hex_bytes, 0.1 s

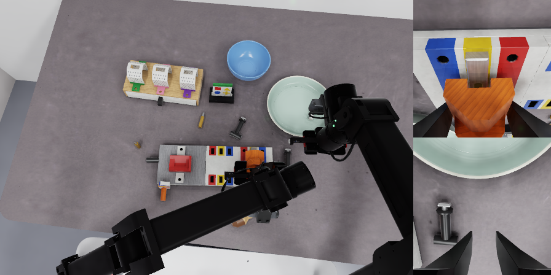R 288 691 190, -1 100 1, 100 1 -2, 24. L 132 713 153, 1 87 49, -100 -1 3, 50. Camera 763, 0 95 31, 100 0 0

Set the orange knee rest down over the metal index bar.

800800800800800800C16808805811800800800EE2
